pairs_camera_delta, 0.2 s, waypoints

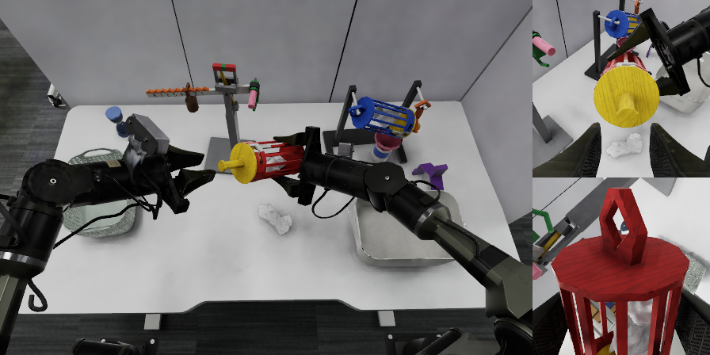R 27 -37 691, -73 -24 64, -8 96 27, 71. L -105 -16 577, 74 -13 66, 54 69 -47, 33. Camera 857, 0 -46 -89

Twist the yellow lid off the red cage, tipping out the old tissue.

R: position x=+0 y=+0 z=+0 rotation rx=+0.2 ry=+0.0 rz=-0.1 grip=-40 | L: position x=+0 y=+0 z=+0 rotation rx=+0.0 ry=+0.0 rz=+0.1 grip=+1
